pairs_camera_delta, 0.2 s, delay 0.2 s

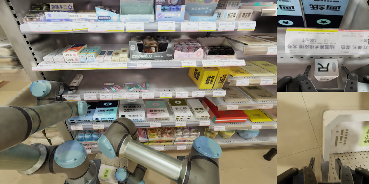R -112 677 1073, -2 52 86, -97 -21 10, 42. L -461 -24 881, -8 -3 100, -100 5 -8, 61. Camera 1316, -1 -83 -56

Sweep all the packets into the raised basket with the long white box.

R: position x=+1 y=+3 z=+4 rotation rx=-0.1 ry=-0.1 rz=+0.0 grip=-1 | L: position x=+0 y=-2 z=+4 rotation rx=+0.2 ry=+0.0 rz=+0.1 grip=+1
